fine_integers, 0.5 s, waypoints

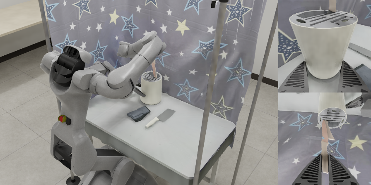R 693 100 391, 88 4 -48, -7 100 -3, 20. L 691 176 80, 56 -56 -62, -71 -70 0, 112. Camera -765 -996 1345, 63 53 -56, 64 -77 0
69286,9952,39109,-923,20699,61,2031,69094,17605,7991,23594,-9880,11527,11203

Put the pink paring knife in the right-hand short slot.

70062,10177,38180,-560,20551,180,1548,69094,17605,7991,23588,-9882,11550,11121
